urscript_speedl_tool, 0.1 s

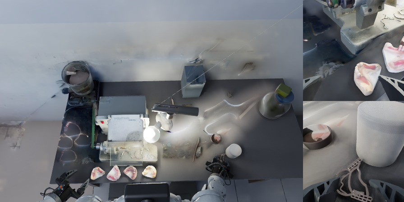R 390 1243 231, 41 56 72, 87 0 -50, 39. L -362 1160 134, 45 58 68, 83 1 -56, 74. Camera 1251, 0 90 44, 100 0 0

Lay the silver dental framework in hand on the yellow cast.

speedl(in_tool([0.027, -0.008, 0.001, 0.00, 0.07, -0.01]), a=5) # right
rq_move(149) # right
speedl(in_tool([0.000, 0.000, 0.000, 0.00, 0.00, 0.00]), a=5) # left
rq_move(15) # left
